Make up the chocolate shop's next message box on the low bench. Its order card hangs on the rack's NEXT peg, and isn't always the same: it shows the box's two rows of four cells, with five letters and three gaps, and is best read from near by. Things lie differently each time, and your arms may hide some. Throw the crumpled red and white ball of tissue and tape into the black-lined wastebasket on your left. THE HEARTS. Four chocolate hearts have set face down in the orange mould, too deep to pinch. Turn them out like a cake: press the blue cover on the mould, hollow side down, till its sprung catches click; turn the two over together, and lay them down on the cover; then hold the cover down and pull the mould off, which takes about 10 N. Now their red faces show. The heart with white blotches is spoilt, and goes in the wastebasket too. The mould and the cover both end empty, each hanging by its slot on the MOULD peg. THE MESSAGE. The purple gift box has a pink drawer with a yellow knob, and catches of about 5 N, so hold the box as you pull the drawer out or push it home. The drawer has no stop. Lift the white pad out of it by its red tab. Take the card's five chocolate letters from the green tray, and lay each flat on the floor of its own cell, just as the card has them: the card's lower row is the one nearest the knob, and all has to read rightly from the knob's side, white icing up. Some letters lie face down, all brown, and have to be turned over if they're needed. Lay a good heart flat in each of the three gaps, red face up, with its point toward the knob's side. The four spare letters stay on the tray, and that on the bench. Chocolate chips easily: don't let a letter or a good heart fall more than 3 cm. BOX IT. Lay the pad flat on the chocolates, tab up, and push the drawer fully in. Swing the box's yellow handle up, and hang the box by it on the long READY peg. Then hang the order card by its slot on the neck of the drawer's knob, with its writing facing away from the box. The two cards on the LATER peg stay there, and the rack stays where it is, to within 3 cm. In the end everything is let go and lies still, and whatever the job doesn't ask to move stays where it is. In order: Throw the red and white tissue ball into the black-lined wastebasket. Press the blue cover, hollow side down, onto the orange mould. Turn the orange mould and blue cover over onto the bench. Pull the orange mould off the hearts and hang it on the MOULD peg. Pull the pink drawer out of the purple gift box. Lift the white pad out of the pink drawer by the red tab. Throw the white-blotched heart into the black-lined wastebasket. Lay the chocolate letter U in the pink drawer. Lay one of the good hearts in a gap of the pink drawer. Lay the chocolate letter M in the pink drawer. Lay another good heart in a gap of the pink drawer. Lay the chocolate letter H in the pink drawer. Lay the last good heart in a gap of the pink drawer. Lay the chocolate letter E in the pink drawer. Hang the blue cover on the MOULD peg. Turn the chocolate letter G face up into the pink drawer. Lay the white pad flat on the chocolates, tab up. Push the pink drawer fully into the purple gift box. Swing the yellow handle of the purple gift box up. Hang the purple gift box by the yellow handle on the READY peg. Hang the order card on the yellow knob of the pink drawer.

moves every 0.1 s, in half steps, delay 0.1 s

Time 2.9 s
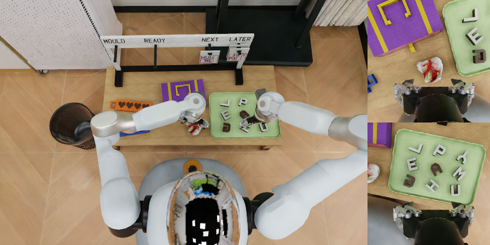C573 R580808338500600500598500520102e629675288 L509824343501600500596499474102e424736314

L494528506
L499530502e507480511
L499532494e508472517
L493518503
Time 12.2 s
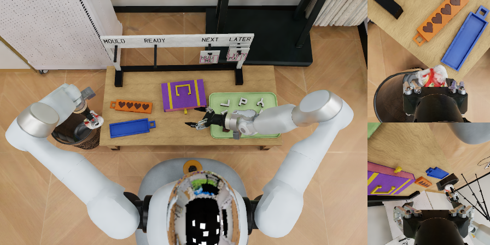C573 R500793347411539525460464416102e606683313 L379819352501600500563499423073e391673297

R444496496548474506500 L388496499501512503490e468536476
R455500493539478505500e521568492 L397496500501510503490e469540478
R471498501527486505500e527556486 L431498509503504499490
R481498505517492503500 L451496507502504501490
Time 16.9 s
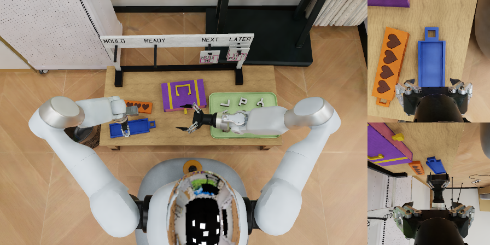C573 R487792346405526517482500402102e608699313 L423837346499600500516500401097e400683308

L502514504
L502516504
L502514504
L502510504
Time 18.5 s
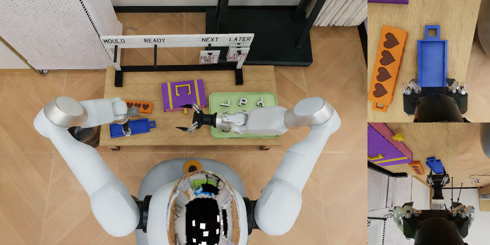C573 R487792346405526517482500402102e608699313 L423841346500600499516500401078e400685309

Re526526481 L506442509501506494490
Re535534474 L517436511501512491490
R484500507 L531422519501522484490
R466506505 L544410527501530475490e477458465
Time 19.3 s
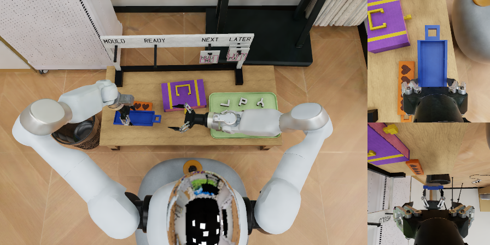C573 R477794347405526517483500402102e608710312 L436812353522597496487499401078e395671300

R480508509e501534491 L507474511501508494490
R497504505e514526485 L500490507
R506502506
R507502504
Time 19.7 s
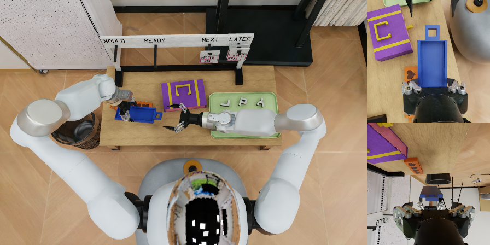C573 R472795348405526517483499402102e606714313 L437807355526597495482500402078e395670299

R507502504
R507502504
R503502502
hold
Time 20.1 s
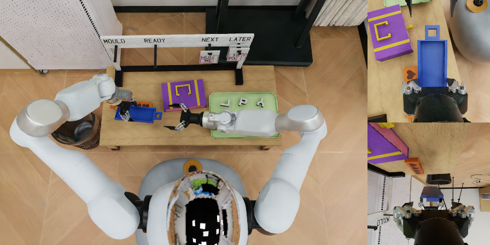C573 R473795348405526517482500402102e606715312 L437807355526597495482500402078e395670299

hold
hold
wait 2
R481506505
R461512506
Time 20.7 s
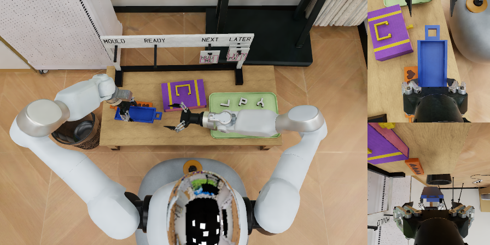C573 R472796348405526517482500402102e606716312 L437807355526597495482500402078e395670299

R447514505499500502494e471540505
R454514507499500502494e477544500
R468508506
R474504505
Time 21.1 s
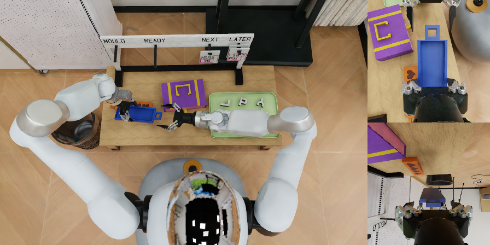C573 R464799350405526517482499402097e601722313 L437807355526597495482500402078e395670299

R475506506
R476506504e488524497
R486504503e498522492
R489502503
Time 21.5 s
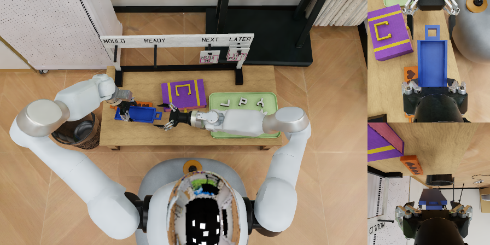C573 R459800350405526517483500402096e598725314 L437807355526597495482500402078e395670299

R488502504
R483502501
R483502501
R485504502e495518497
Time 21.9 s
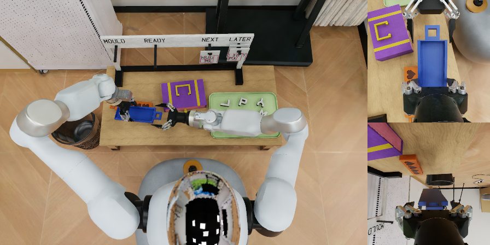C573 R457800351405526517483500402096e597727314 L437807355526597495482500402078e395670299

R492502502500500500469e500516493
R498498499500500500469
R500498500500500500478
R499498502500502500488
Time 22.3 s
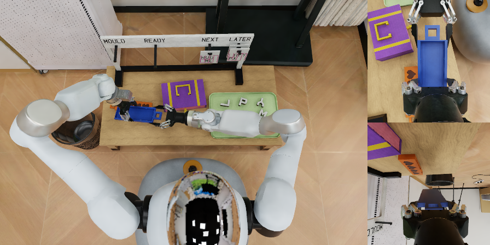C573 R456801351405526516483500401078e596729313 L437807355526597496482500402078e395670299

R499498502500502500488
R501498503500500500488
hold
hold
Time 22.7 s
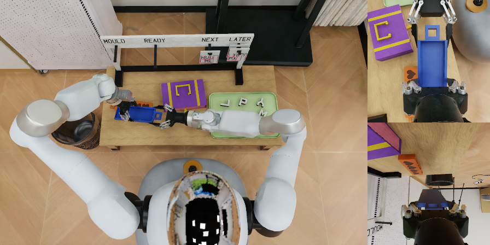C573 R456801351405526517483500402078e596729313 L437807355526597495482500402078e395670299

hold
hold
L500500500500500500519
L500500500500500500519
L500500500500500500514
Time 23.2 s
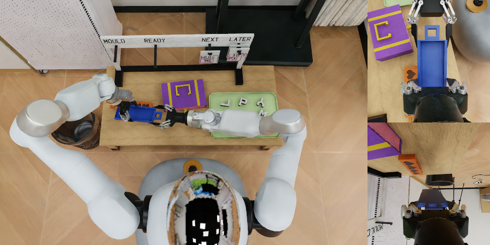C573 R456801351405526517483500402078e596729313 L437807355526597495482500402086e394670299

hold
R498500496 L496484502
L492468502
L488450504
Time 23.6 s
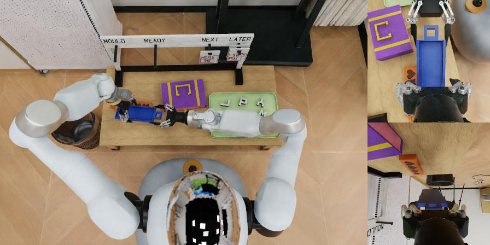C573 R456801351405526517482500402078e596729313 L437805355526597495482500402095e394669298

Re504512493 L487444502
R498500499493502503490e506514490 L488448504
R500500500483506504490 L489456503
R502502501472508504490 L493476500e489498484
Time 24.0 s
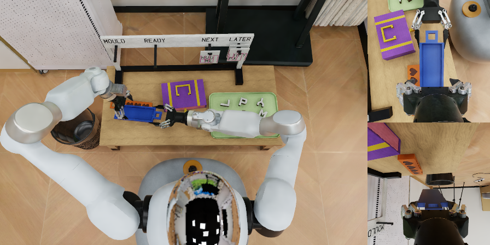C573 R456801351405526517481496402078e597730312 L434795356526597495482500402095e392664294

R501500498463510507490 L500492500e491504492
R499500497449514511490
R500502496439516512490
R499498497428518514490
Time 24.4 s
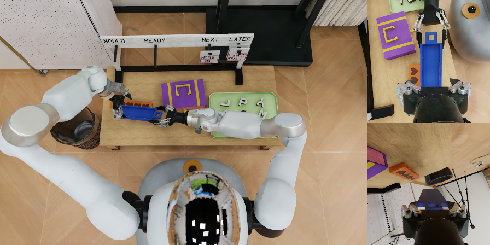C573 R456801351405526517473463411078e598733310 L433793356526597496482501402095e391664292

R499496497418522515490
R498496499412524516490
R499496497411524518490e510546464
R499498497411524518490e507548462
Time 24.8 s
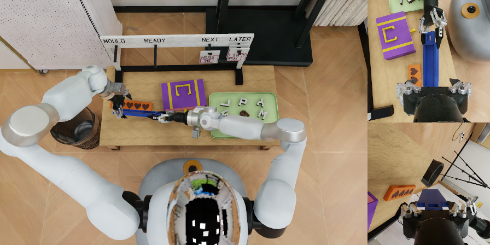C573 R456801351405527517468416457078e600739305 L433793356526597496482500402095e391664292

R500498500411526518490
R500496500411524518490
R501496498411524518490
R502496501411524518490
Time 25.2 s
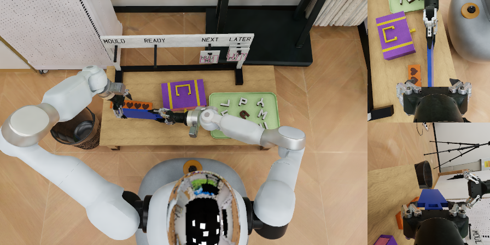C573 R456801351405527517479406527078e601747299 L433793356526597496482500402095e391664292

R500496500411524518490
R501496503414524517490e497538467
R499496502417524517490e494540464
R499494502426522518490
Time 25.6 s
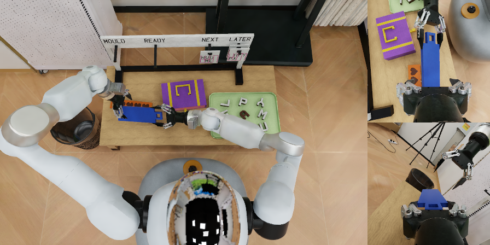C573 R456802351405527517498444583078e600752295 L433793356526597496482500402095e391664292

R499494502437520515490
R499496502449516511490
R498494499459512510490
R497492501471508508490
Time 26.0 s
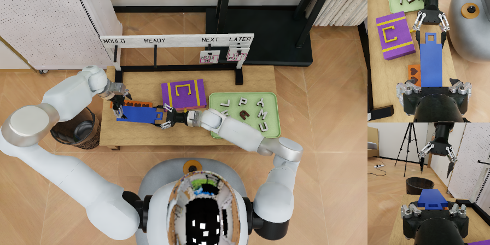C573 R456802351405527517514487598078e599757290 L433793356526597496482500402095e391664292

R497492501480506506490
R499494502491504504490
R499496502
R497494501
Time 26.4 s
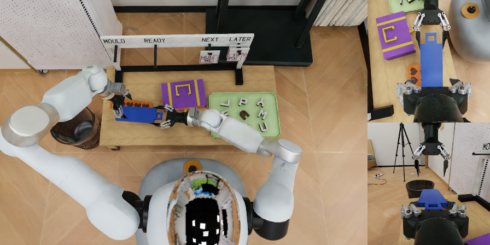C573 R456802351405527517518500598078e599758289 L433793356526597496482500402095e391664292

R497494501
R499494502
R499494502
R498496499
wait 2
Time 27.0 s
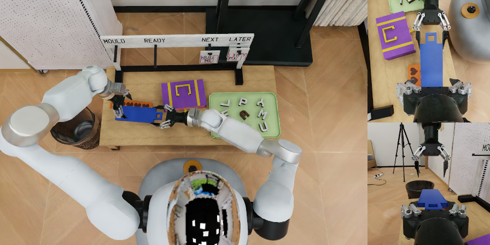C573 R456801351405526518518500598078e599758289 L433793356526597496482500402095e391664292

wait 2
L504520500
L510538499
L510546499
L508542502
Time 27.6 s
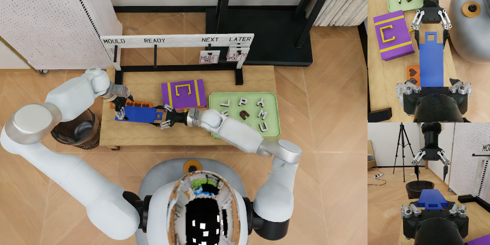C573 R456801351405526518518500598078e599758289 L435798355526596495482500402095e392666294

L505528503
L505522503
L506520506
L503520502e497518505
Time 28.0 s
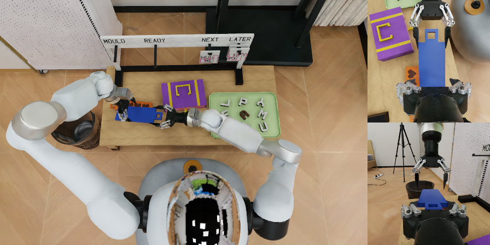C573 R456801351405526518518500598078e599758289 L437804355526596495482500402095e393669297

L501512503e494514501
L502508504
L501510506
L501514506
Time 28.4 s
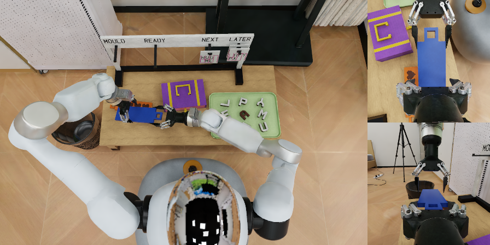C573 R456801351405526518518500598078e599758289 L437807355526597495482500402095e393671298

L502514504
L502512504
L500504504501500498470
L499500506501500498470
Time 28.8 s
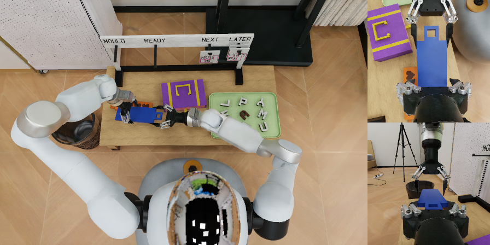C573 R456801351405526518518500598078e599758289 L438809355526596495482500402091e393673299

L499498506502500501478
L498500503502498501488
L498500503500498500488
L498500503500500500488
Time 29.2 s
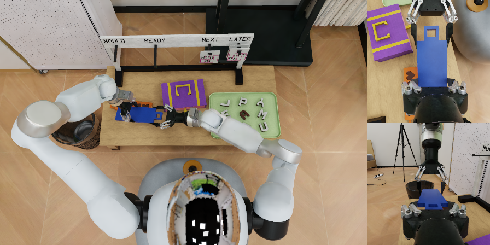C573 R456801351405526518518500598078e599758289 L438809355526596495482500402078e393673299

L498500503
hold
hold
hold
R500500500500500500524
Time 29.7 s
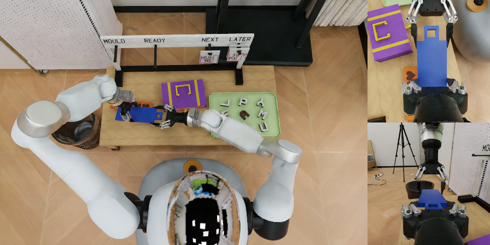C573 R456801351405526518518500598078e599758289 L438809355526596495481500402078e393673299

R500500500500500500524
R502502501500500500519
R502502501500500500506
R523496498
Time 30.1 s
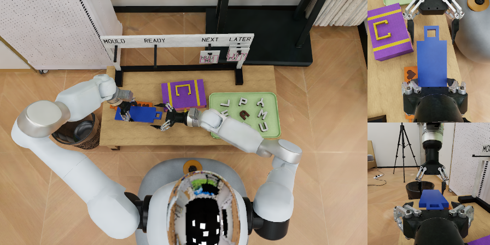C573 R456801351405526518518500598101e600758288 L438809355526597495482500402078e393673299

R544492494
R564486492
R568482485
R571480488
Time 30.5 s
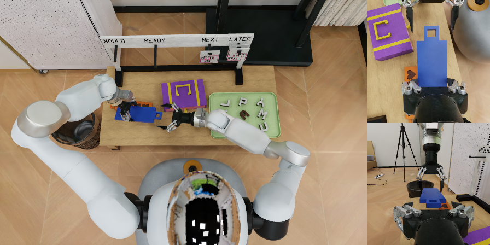C573 R465799350405526518518500598101e606755286 L438809355526597495482500402078e393673299

R569480486
R543486491518494497500 L481502505
R518494494537490493500 L459504513
R505496496553486490500e505498496 L427520523
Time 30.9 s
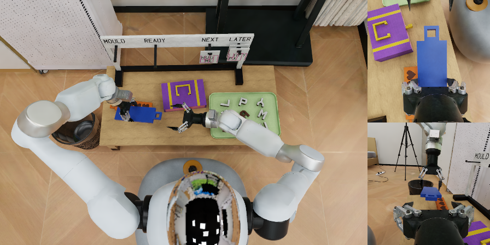C573 R476796348405526518516490598101e615751281 L436809356526596495481500402078e393673299

R507498497564482488500e505498496 L410532527
R507498500575480485500 L435528518500468504490
R507498500585476484500 L469516512501440506490e464518466
R508494498589474485500 L494510501500428504490e458520458
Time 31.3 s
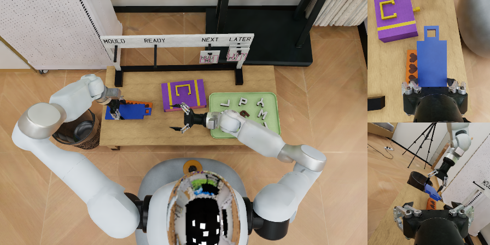C573 R477795347405526518498440580101e616749281 L423814360524597499497500400078e390678298

R512496500589476485500 L504512498498418503490
R511496497589476485500e508500491 L507514497497418505490
R509496496588474484500e506500490 L506514494497418505490
R514494497588476484500 L506516494495418504490
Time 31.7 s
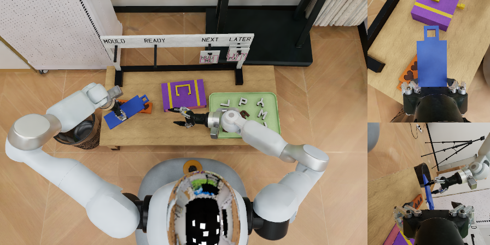C573 R479794347405526517478405520101e618748281 L421817361516598512556501417078e384682291

R517494499589476485500 L507518493493418503490
R518494494589474485500 L509518496493418503490
R518496494590476483500 L510520495494418501490
R519496495588476484500 L509520496492418502490
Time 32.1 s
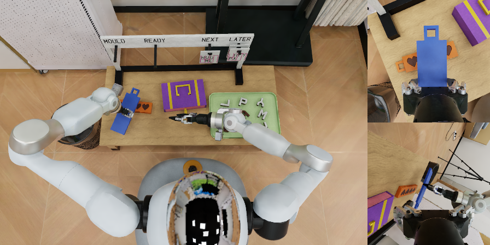C573 R482793347405526518469419451101e621745280 L422821360505599514595500467078e382688290

R519494493585474484500 L509522496493418500490e522510533
R518496497577478486500 L505520503494418501490e520514529
R514496497567482487500e510490495 L498520499493418500490
R512498496554486489500e507496493 L503520502495416497490
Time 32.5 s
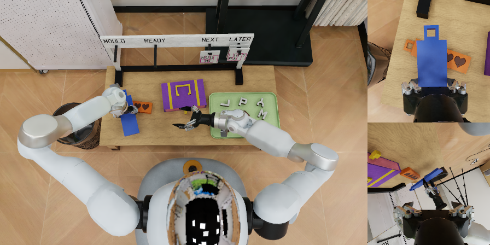C573 R485792346405526517475468409101e623741281 L424826359497600509595500530078e385694294

R509496496545488492500 L502520504495416497490e481608470
R508500498531492496500 L505522503494418494490e472652443
R506502499519494495500 L507522500496410491490e484652438
R504502500509498496500 L506520501496416491490e497618451
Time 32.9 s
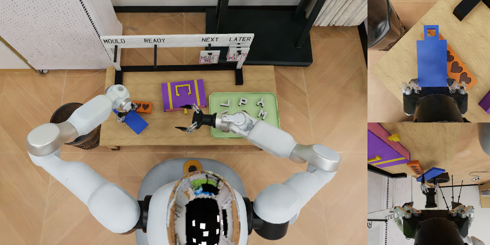C573 R487792345405525517482497402101e625740280 L424829359494600503563501578078e383711291

L507518500499430490490
L505512503500448493490
L503508499499462494490
L503506502499474497490
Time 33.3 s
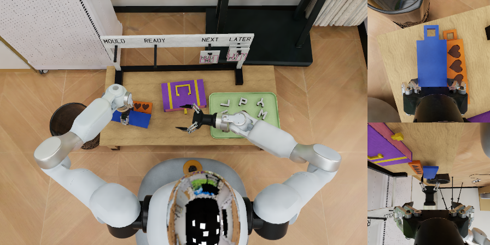C573 R487792345405526517482499402101e625740280 L425833359499600500521500598078e384727284

L502504501501484498490
L501502503501492498490e505524489
Le504520490
hold
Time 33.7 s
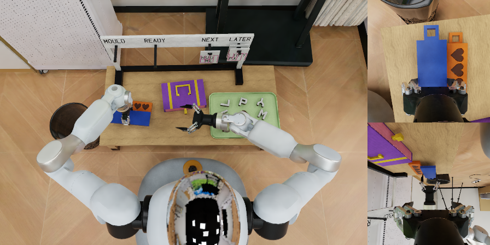C573 R487792345405526517482500402101e625740280 L426833359499600500511500599078e384731282

hold
hold
hold
L499500521
L503500542
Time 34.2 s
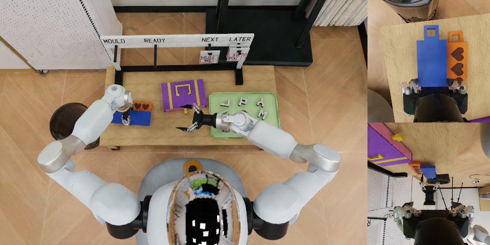C573 R487792345405526517482500402101e625740280 L426834359500600500511500599078e386733283

L506498563500502500490
L503500563e547540531
L500500549e541542518
L508504536
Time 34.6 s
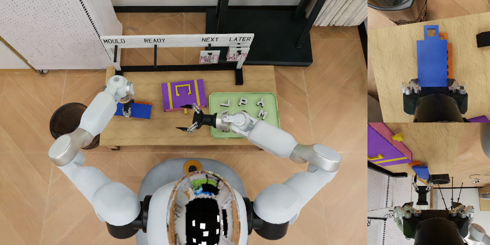C573 R487792345405526517482500402101e625740280 L427833370499600500513500599078e392736289

L502502534
L502500532
L500504519e519516507
L499510509e514520499
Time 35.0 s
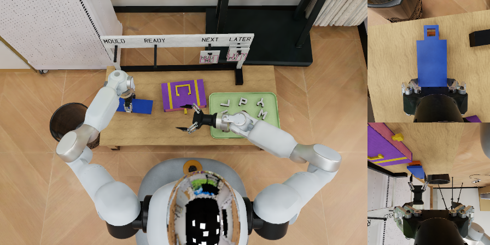C573 R487792345405526517482500402101e625740280 L427834376500600500512500599078e397739293

L504514500
L500514500
L499512502
L499512502
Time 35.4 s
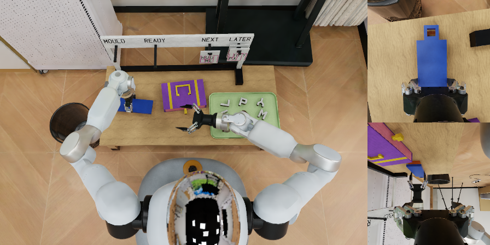C573 R487792345405526517482500402101e625740280 L428836377500600500512500599078e399742293

L500514500
L498518499e510516495
L498516499e509516494
L502510497
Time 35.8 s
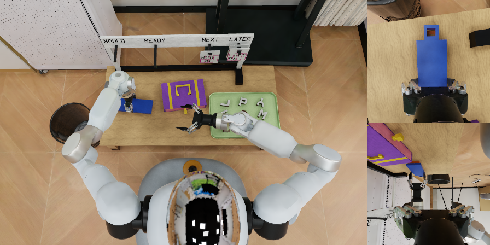C573 R487792345405526517482500402101e625740280 L427838378500600500512500599078e400743293

L502504497
L502504497
L502504497
L502504497
L502504497
L502504497
L502486497
L502468497
L501460498502506501490
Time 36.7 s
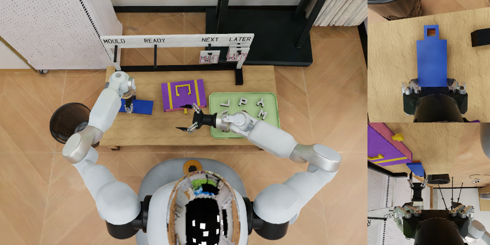C573 R487792345405526517482500402101e625740280 L428838376500600499512501599078e400744293

L502456504503512502490
L506466501504530505490
L506474501505544508490
L508476495507558511490
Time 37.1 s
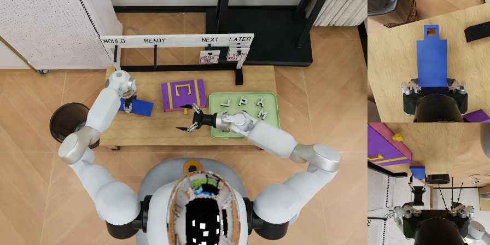C573 R487792345405526517482500402101e625740280 L428832375497600500528501596078e397741292

L510474492509568515490
L516474489510574514490
L520472487513576510490
L517472487515576509490
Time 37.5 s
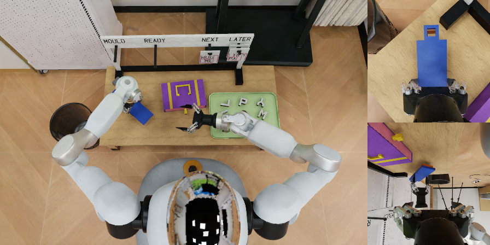C573 R487792345405526517482500402101e625740280 L430829372490599509571501570078e392738288

L517474484515578509490
L520476479516578505490e450452462
L518476478517576503490e449444457
L513474480518576504490
